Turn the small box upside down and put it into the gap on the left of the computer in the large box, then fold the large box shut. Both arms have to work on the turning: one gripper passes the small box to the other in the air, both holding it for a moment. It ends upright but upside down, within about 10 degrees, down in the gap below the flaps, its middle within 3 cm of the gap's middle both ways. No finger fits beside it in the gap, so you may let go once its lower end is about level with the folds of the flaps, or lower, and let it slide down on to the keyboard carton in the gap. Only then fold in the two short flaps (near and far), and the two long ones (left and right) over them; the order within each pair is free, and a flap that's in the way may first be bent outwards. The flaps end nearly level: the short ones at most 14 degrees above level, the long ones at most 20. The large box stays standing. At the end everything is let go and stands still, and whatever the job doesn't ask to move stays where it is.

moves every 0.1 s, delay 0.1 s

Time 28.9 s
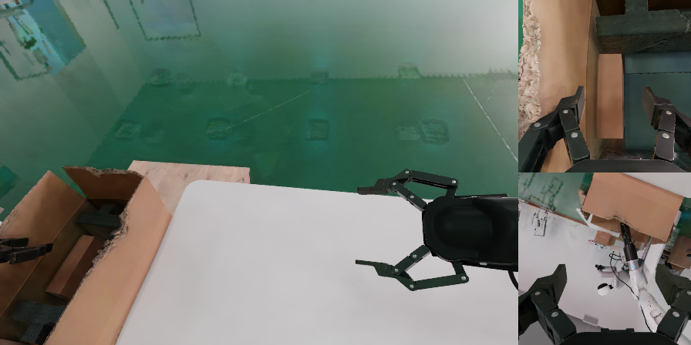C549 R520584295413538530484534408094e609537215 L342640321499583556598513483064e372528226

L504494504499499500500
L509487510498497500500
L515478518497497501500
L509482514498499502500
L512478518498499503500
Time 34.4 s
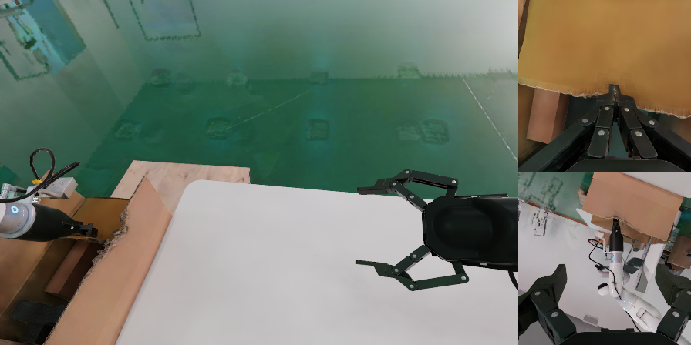C549 R520584295413538530484534408094e609537215 L368647329491593536600507505000e381532243

L486468455498492496500
L486468455498492496500
L488468455498492495500
L489468454499491495500
L490468454499491495500
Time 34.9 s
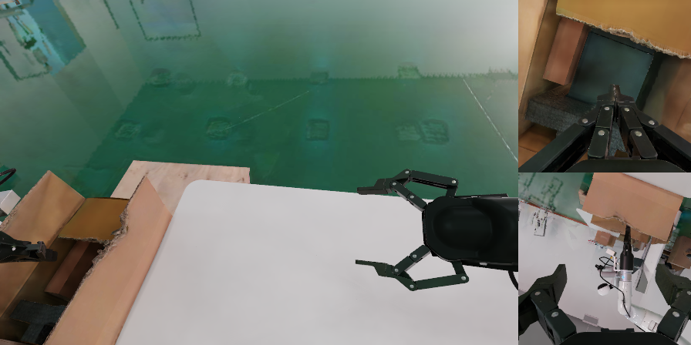C549 R520584295413538530484534408094e609537215 L363631306495595531598499519000e372524224

L491474459498493496500
L492480466499495496500
L495483469499496496500
L495489480499496498500
L497491480500497498500
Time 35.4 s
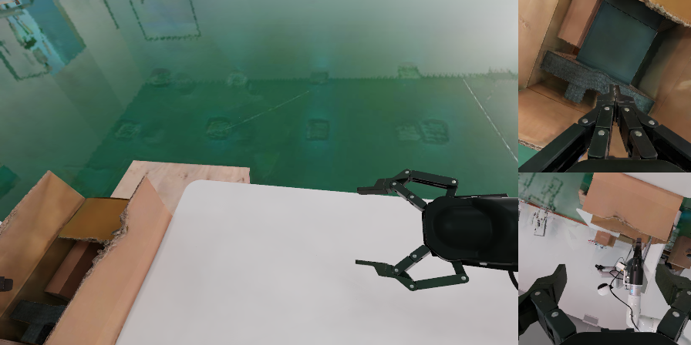C549 R520584295413538530484534408094e609537215 L359620288499596528595493529000e368521209

L495489472500498498500
L492488464499497497500e500488471
L496493479500498498500e501487482
L494496477499498499500
L495495470500499498500
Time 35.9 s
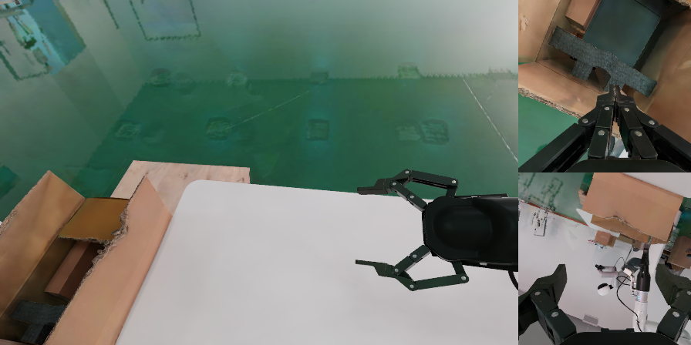C549 R520584295413538530484534408094e609537215 L357615276502596527594489532000e368518199

L493495465499498498500
L493503466499498498500e505488473
L495510468500499497500e506489473
L493521474
L495530485
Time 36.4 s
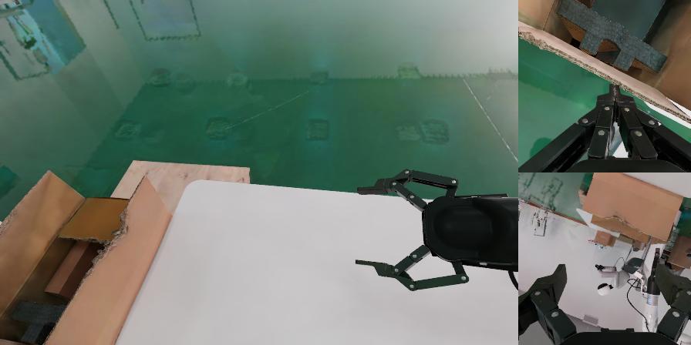C549 R520584295413538530484534408094e609537215 L355618260505596526593486533000e370515187

L499524493
L500522500
L501525507
L504518520
L504509531501500501500
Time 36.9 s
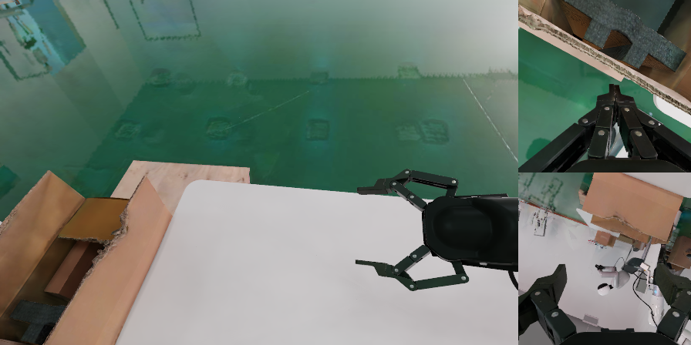C549 R520584295413538530484534408094e609537215 L354630258505596526593486534000e370518185

L505505537501501502500
L506503537500501503500
L506502537
L506506537501501503500
L505511536501500504500
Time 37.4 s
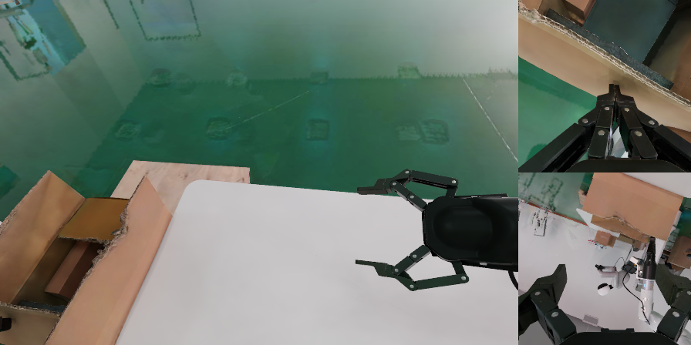C549 R520584295413538530484534408094e609537215 L357633276502596527593488535000e368520200

L506512532501502503500
L505516529501502503500
L504521528502500503500
L503517522
L502520515501501502500
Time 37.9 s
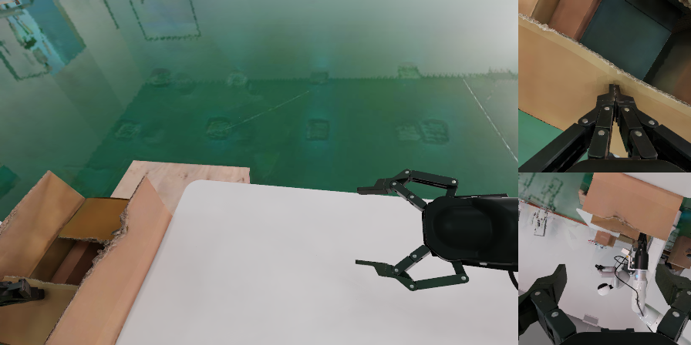C549 R520584295413538530484534408094e609537215 L360641291498596529594492534000e369521213

L502526513
L503523508
L502516504
L497500507500496501500
L493487511500493502500
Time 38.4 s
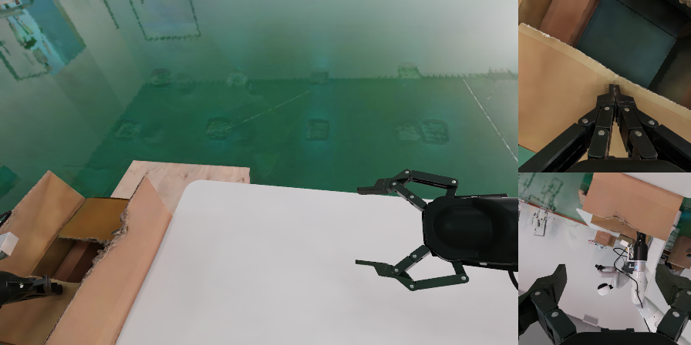C549 R520584295413538530484534408094e609537215 L360650296496595529593493535000e371523221

L489474519501492502500
L487469522500489502500
L483464526501486502500
L484462528501486502500
L483461527500486503500
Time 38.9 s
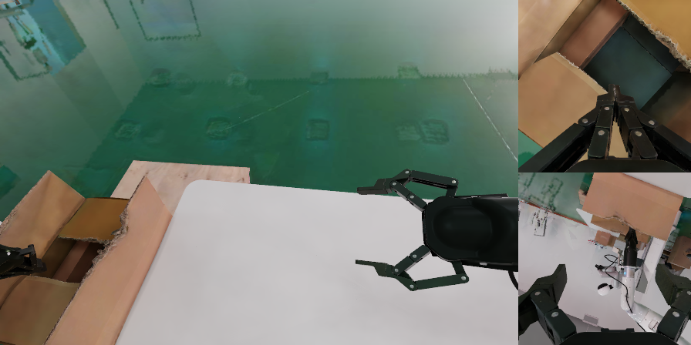C549 R520584295413538530484534408094e609537215 L353636306487595528584496554000e373523227

L485461528500486503500
L487464527501487502500
L488467524501488502500
L490474519501491502500
L494479516501493501500
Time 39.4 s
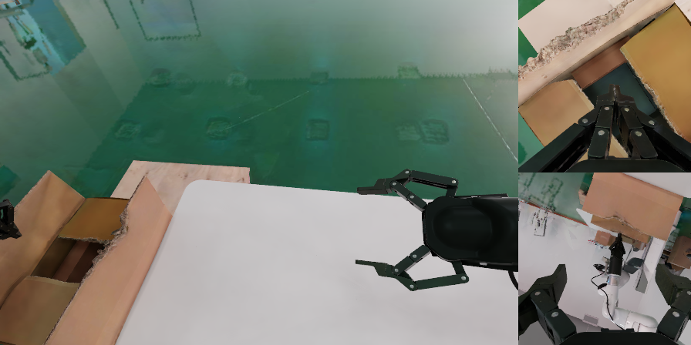C549 R520584295413538530484534408094e609537215 L345619317477594524569498572000e380520242

L496489508500496500500e512498516
L500496504
hold
L499500498
L499500498
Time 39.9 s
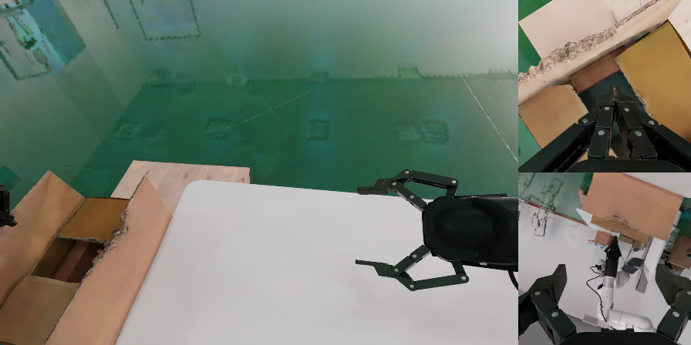C549 R520584295413538530484534408094e609537215 L344614321475594524565498576000e385519248

hold
hold
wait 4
L487500502502500503500
L474499505504500505500
L465499505505500506500
